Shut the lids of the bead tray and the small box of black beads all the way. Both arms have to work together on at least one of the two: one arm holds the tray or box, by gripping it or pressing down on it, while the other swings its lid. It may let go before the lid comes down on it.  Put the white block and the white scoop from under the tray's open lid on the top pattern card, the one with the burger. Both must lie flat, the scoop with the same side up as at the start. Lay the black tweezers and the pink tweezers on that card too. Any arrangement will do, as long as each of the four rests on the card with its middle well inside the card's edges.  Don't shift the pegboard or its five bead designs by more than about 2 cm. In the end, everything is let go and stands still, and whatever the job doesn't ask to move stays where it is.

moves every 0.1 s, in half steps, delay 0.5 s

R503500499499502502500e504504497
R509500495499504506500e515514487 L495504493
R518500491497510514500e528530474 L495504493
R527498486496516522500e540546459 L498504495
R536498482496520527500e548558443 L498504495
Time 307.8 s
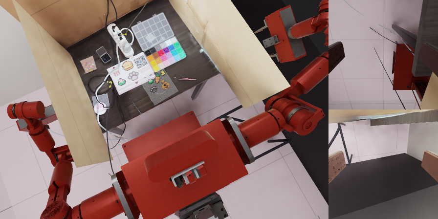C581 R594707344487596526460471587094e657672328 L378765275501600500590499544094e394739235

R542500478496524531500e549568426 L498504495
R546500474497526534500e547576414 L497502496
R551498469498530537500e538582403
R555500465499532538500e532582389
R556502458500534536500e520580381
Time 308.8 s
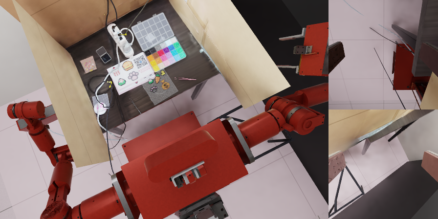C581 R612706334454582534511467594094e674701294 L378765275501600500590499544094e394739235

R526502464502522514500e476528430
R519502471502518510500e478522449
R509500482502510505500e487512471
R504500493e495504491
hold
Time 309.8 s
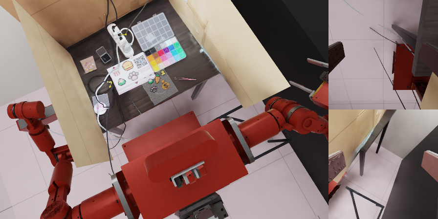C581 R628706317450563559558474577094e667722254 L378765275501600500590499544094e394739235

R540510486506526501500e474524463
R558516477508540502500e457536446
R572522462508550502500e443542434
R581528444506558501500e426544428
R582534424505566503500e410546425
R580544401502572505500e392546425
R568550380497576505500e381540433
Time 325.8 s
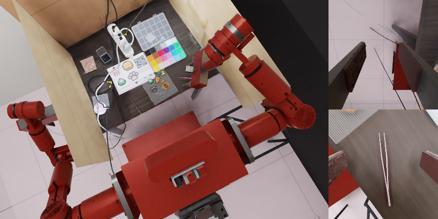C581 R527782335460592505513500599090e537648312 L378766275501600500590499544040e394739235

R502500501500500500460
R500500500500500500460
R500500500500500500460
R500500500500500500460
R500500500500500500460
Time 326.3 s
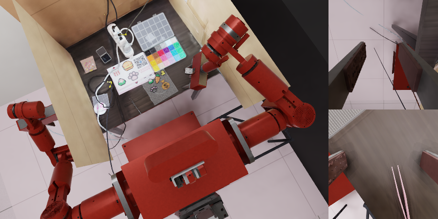C581 R527785335460592505512500599090e536653314 L378766275501600500590499544040e394739235

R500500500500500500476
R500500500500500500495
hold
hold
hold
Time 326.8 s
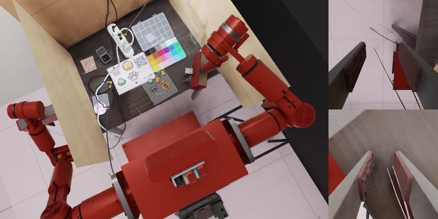C581 R527785335460592505512500599015e536653314 L378766275501600500590499544040e394739235

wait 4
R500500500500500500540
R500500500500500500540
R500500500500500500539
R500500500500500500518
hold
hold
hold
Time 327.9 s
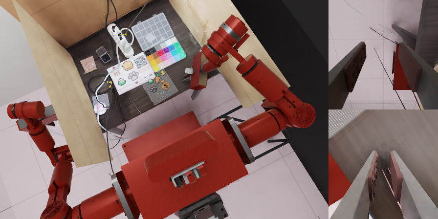C581 R527785335460592505512500599023e536653314 L378766275501600500590499544040e394739235

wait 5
R503498499501496498500e501498498
R505494498500488496500e502492496
R511486496499478493500e503486495
R520480496500470491500e504482493
R529476501502466487500e504478491
R537474507503466486500e505476489
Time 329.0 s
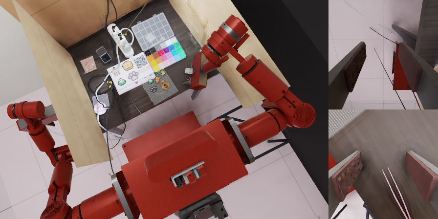C581 R527785335460592505512500599052e536652313 L378766275501600500590499544040e394739235

R539472512503466486500e505478489
R537474516503470486500e505480489
R533480514504476487500e504484491
R522486511502486492500e503490495
R507494504e501498498
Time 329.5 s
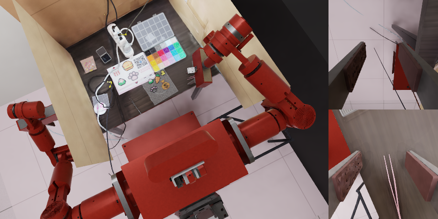C581 R533781334469595496486500599052e537648312 L378766275501600500590499544040e394739235

hold
hold
hold
hold
R498522504500502500500e496516509
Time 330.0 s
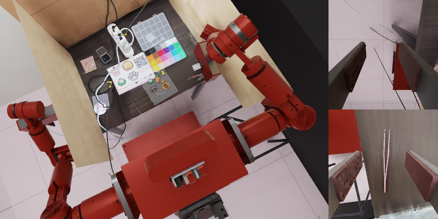C581 R540775337480598492465500594052e538645310 L378766275501600500590499544040e394739235

R496564509501504498500e488552525
R500572504501506498500e487558527
R503538499e494530513
R501508498
hold
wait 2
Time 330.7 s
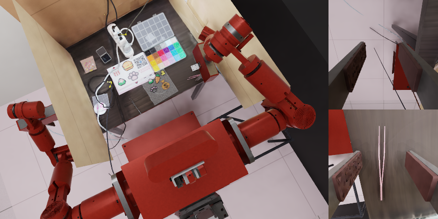C581 R540783338480598493467500595052e537649312 L378766275501600500590499544040e394739235

hold
R500500500500500500495
R499500502500500500495
R500500500500500500492
R500500500500500500492
R500500500500500500492
R500500500500500500492
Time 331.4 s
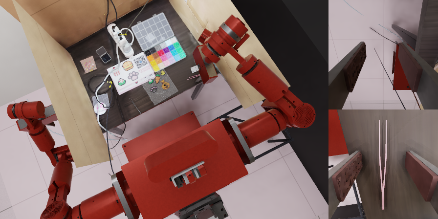C581 R540786338481598493469500595051e536653314 L378766275501600500590499544040e394739235

R500500500500500500492
R500500500500500500492
R500500500500500500492
R500500500500500500492
R500500500500500500492
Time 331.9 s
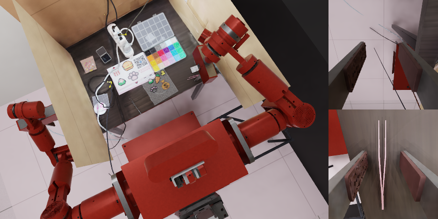C581 R540786338481598494468500595037e536653314 L378766275501600500590499544040e394739235

R500500500500500500492
R500500500500500500492
R500500500500500500492
R500500500500500500494
R500500500500500500495
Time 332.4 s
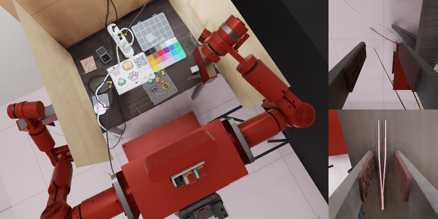C581 R540786338481598494468500595022e536653314 L378766275501600500590499544040e394739235

R500500500500500500495
R500500500500500500495
hold
hold
hold
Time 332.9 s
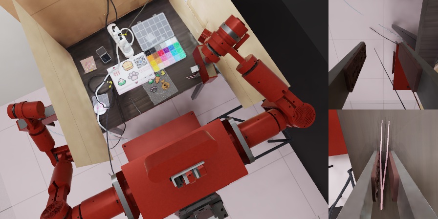C581 R540786338481598494468500595008e536653314 L378766275501600500590499544040e394739235

R500500500500500500506
hold
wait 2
R495498502500504500500e501498498
R480492504503514504500e503488495
R463484507504530506500e504476491
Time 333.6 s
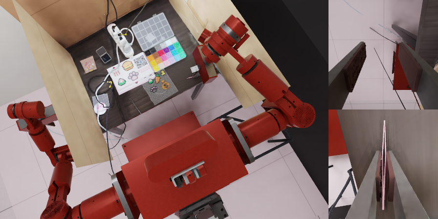C581 R540786338481598494468500595004e536653314 L378766275501600500590499544040e394739235

R449476509502544510500e505468485
R440468509503550512500e508462479
R437460507502558514500e510454476
R437456502501560516500e511452472
R441454498498560517500e512454470
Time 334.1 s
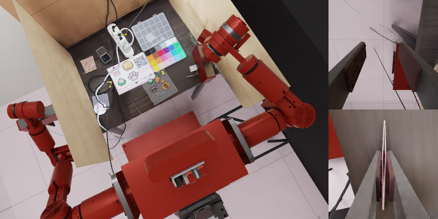C581 R537785340479598497476498597005e536651313 L378766275501600500590499544040e394739235

R447456494497558516500e512458470
R454458493496552513500e511462472
R464464491494542513500e511468477
R476474490496530509500e509478482
R487484494497518505500e505486489
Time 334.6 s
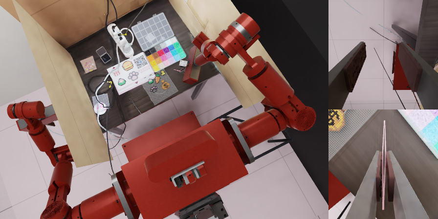C581 R521775341469594512529498596004e539640307 L378766275501600500590499544040e394739235

R496494498499506502500e503496495
hold
hold
hold
hold
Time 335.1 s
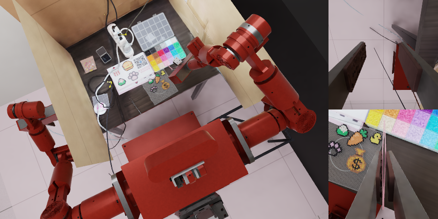C581 R512766339465591521564507576004e541632301 L378766275501600500590499544040e394739235

R492502503502498501500e499502502
R471506506506494501500e496510509
R444512510510488503500e493518514
R419518511512482503500e489528523
R398520513514482503500e486536529
R384520510516482503500e484544532
R374518507515482505500e483552534
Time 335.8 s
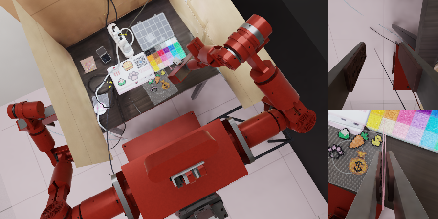C581 R510766339465591523565506576004e541632301 L378766275501600500590499544040e394739235

R374514503513488504500e485558535
R382514500511494501500e483564534
R397514501505498498500e486570533
R420516501500504496500e488570530
R439520501495506493500e490572526
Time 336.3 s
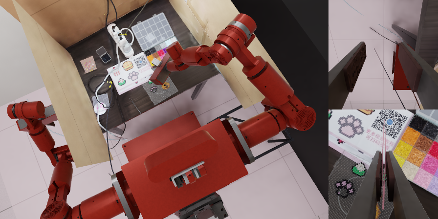C581 R484770343458586529551497586004e538641308 L378766275501600500590499544040e394739235

R461526499490506488500e492570521
R479530498484510488500e494568517
R495532496482508487500e496562513
R504530493481506489500e497554510
R509528491483506489500e499544506
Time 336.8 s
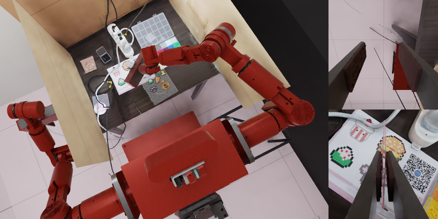C581 R456773344458584533548490587004e534659317 L378766275501600500590499544040e394739235

R511522492486506493500e498534504
R507514495491502496500e499518502
R503506499e500508500
hold
hold
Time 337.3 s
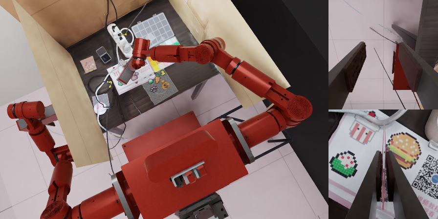C581 R452780343470592523553496585004e533674321 L378766275501600500590499544040e394739235

hold
hold
R500500500500500500540
R500500500500500500540
R500500500500500500540
